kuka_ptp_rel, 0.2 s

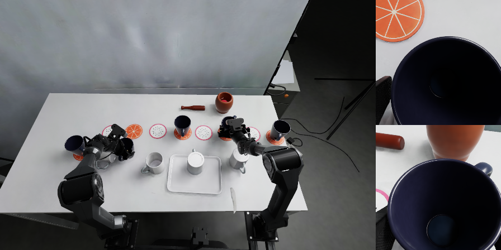R joints 17 111 -48 5 -26 -4, 467 -218 73, 84 12 -53, 14 -99 0, 83. L joints 18 95 -54 -28 36 69, 360 318 76, 37 -29 -88, -61 -79 0, 99. Camera -94 26 952, 55 -2 -84, -4 -100 0

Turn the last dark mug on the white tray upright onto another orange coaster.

R: PTP_REL {A1 0.15, A2 0.15, A3 -0.06, A4 -0.83, A5 -0.06, A6 1.08}
R: GRIP(42.4)
L: PTP_REL {A1 0.10, A2 0.01, A3 0.06, A4 -0.10, A5 -0.05, A6 0.16}
L: GRIP(99.7)
